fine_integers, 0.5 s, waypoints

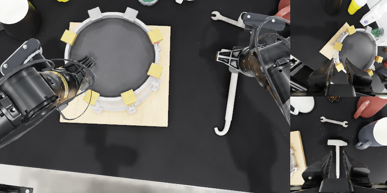R 365 -229 92, 35 -5 -94, -10 -100 2, 30. L 260 130 172, 33 -4 -94, 67 -69 26, 31. Camera 101 -26 800, 22 2 -97, 8 -100 0
36473,-22872,9218,30537,-1456,5550,3029,25977,12962,17199,27097,11471,4390,3094

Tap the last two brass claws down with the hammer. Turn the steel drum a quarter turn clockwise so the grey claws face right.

36565,-22939,6753,30528,-1478,5527,3078,26041,13005,15918,27307,11936,4260,3118
